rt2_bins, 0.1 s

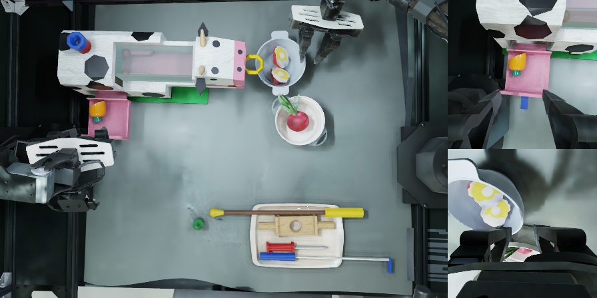R 243 -152 78, -50 20 -84, -10 -98 -17, 27. L 67 320 168, 40 10 -91, 4 -99 -9, 54. Camera 9 3 859, 3 5 -100, 0 -100 -5

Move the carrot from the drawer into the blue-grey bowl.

0 133 123 130 128 128 128 142 132 128 124 131 128 129 31
